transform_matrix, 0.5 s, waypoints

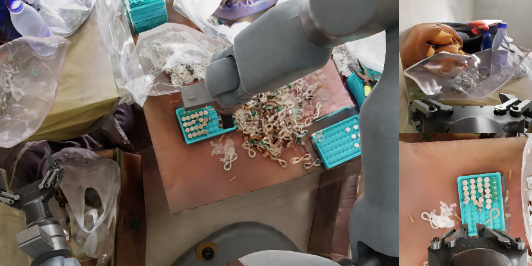R 379 -209 66, 2 0 -100, 93 -37 1, 15. L 536 212 153, 95 -14 -28, -15 -99 -1, 103. Camera 168 -2 1117, 20 -13 -97, -56 -83 0
right matrix: 0.374 0.927 0.016 0.379 0.928 -0.374 0.000 -0.209 0.006 0.015 -1.000 0.066; gripper: 0.015
left matrix: 0.278 -0.151 0.949 0.536 -0.055 -0.989 -0.141 0.212 0.959 -0.013 -0.283 0.153; gripper: 0.103

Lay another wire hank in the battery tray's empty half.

right matrix: -0.265 0.964 0.004 0.308 0.964 0.265 0.002 -0.185 0.001 0.004 -1.000 0.058; gripper: 0.016
